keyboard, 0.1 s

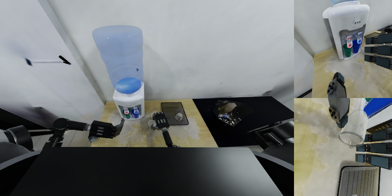R 77 801 353, -12 99 -4, -44 -9 -89, 48, tips -107 -58 136, -124 -131 135, -91 -139 135, -63 -151 127. L -305 675 283, -21 57 79, 93 -14 35, 102, tips -109 48 142, -150 162 136, -125 183 133, -98 201 125. Base. Camera 891, 1 75 66, 100 -1 0

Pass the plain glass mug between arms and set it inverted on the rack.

R> a1 r15 x1 L> x1
